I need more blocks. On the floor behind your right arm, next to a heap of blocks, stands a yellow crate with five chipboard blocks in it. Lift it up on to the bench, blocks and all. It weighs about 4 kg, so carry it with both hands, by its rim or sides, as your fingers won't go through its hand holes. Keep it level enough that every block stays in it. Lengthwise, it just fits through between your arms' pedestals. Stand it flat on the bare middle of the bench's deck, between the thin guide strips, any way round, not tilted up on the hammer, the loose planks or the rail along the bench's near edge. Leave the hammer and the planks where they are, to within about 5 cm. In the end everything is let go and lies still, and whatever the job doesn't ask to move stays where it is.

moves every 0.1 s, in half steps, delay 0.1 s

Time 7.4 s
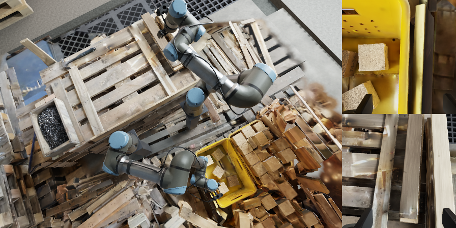C574 R477732435474590535582501557088 L556920195511597477410500456088

R418508415489476498500
R414506401488474500500
R415504388488470500500
R421506377488470497500
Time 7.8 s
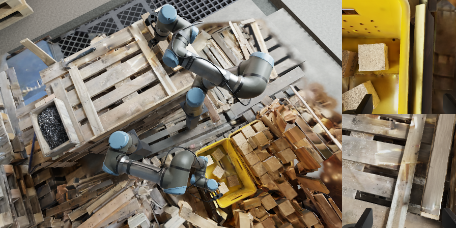C574 R462733418470592525572505570088 L556920195511597477410500456088

R430506366487468495500
R440506358488466493500
R454506350489464491500
R469506347489464491500
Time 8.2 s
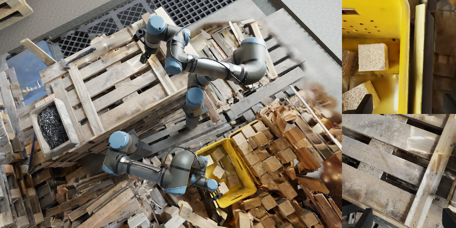C574 R451735396470595513558507581088 L556920195511597477410500456088

R484506346490464489500
R499506348491464488500
R513506352494464487500
R528506358494464487500
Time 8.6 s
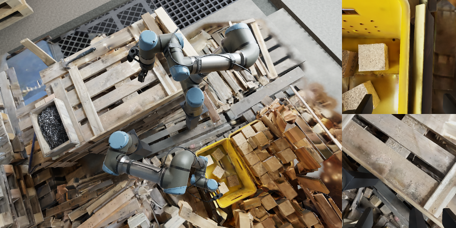C574 R449736368476597501539509592088 L556920195511597477410500456088

R539506367496466486500
R548504380499466486500
R557504392501466487500
R563502405503466488500
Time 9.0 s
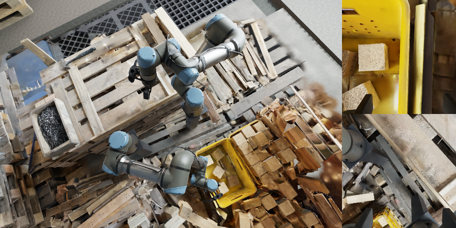C574 R457737342486599494516508598088 L556920195511597477410500456088

R566504416502468489500
R568502428503470490500
R565502441503472490500
R563502451508474491500
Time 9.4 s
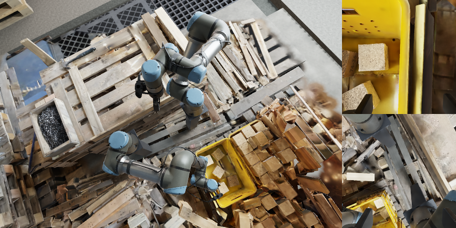C574 R469738328494600494496505600088 L556920195511597477410500456088

R557502462507478492500
R555502470506480494500
R548502477505482496500
R540500484505484496500
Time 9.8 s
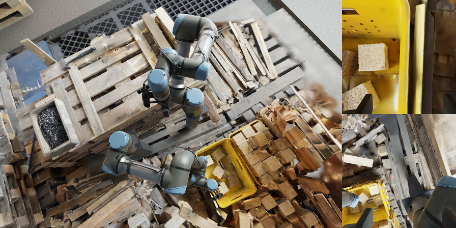C574 R479739322499600498483502599088 L556920195511597477410500456088

R530500488504488498500
R523498493501492498500
R515500495501494498500
R505500499
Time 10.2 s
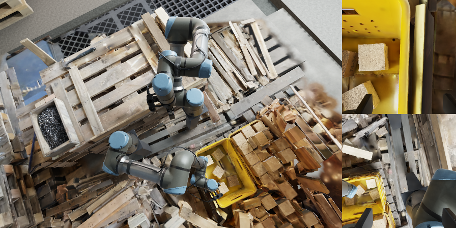C574 R484738321500600499477500597088 L556920195511597477410500456088

hold
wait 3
R504502486500496500500
R513510450500482500500
R532522394499464502500
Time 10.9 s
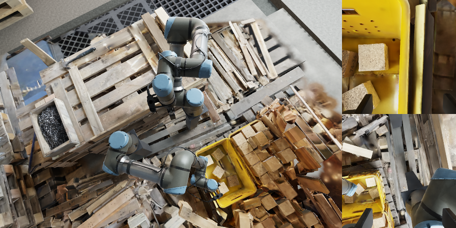C574 R484739319500600500475500597088 L556920195511597477410500456088

R561538348500446500500
R598552321502432501500
R638564317502424501500
R675576329500420500500
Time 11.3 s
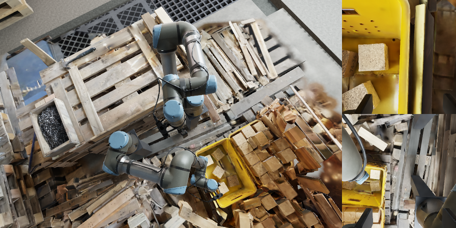C574 R497746292500600500443500582088 L556920195511597477410500456088

R698584357500420500500
R706586394500424500500
R694578431500434500500
R655564461500450500500
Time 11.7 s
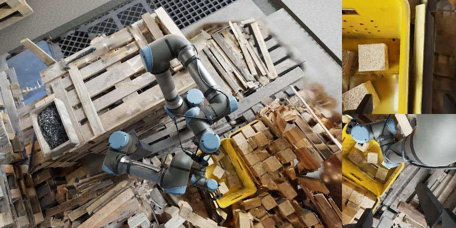C574 R537762266500600500409500541088 L556920195511597477410500456088

R601544483500468500500
R544522496500486500500
R512506500
hold
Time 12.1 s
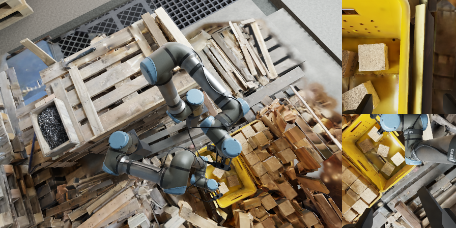C574 R549767264500600500404500528088 L556920195511597477410500456088

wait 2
R504506498
R514520488502496501500
R532542473502492501500
R549568459503488502500
R563592451506486501500
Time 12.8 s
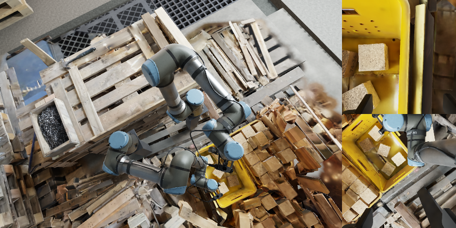C574 R554773259500600501403499525088 L556920195511597477410500456088

R573618448508482502500
R580642447509480501500
R582666451509478501500
R581686462511476502500
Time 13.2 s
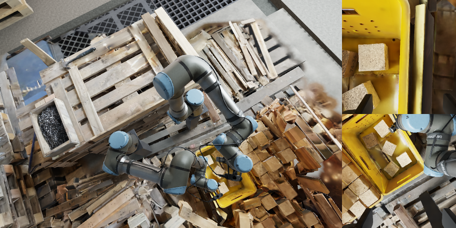C574 R568798249499600506401498513088 L556920195511597477410500456088

R574706474511474502500
R563720491512474503500
R550730506512474503500
R534732525512472503500
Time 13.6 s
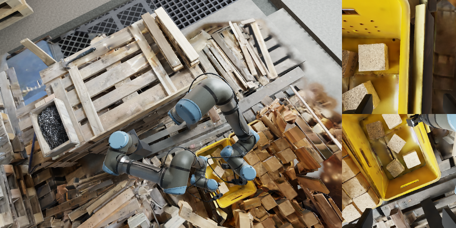C574 R580837246496599513400496497088 L556920195511597477410500456088

R518732541512472500500
R502726557512474500500
R487716569512476500500
R472698579512476500500
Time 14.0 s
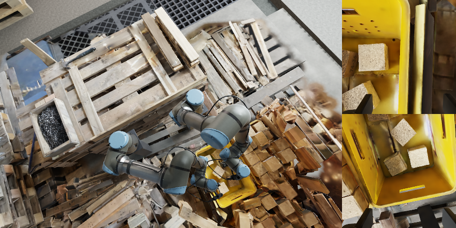C574 R582878255493598519402497480088 L556920195511597477410500456088

R460678583512476500500
R453656584511478502500
R451634580509482501500
R452610574507484500500
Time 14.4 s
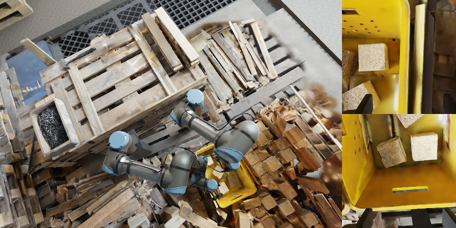C574 R575905268490597524405498468088 L556920195511597477410500456088

R456586562507488500500
R467560548504490500500
R478536529503494499500
R491514516
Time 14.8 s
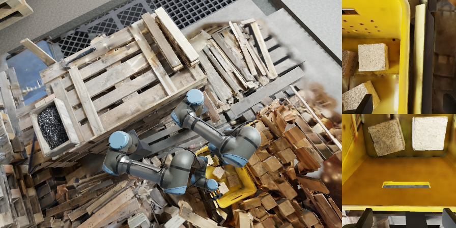C574 R567920279489596526408500460088 L556920195511597477410500456088

R497504505
hold
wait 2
R500512500
R500524500
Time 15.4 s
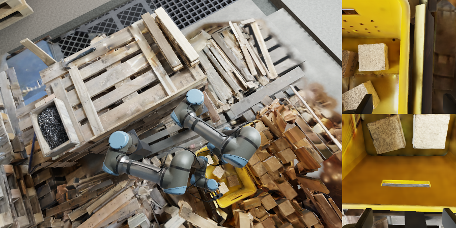C574 R567921280489596527408500460088 L556920195511597477410500456088

R500534500
R500534500
R500534500
R501532498
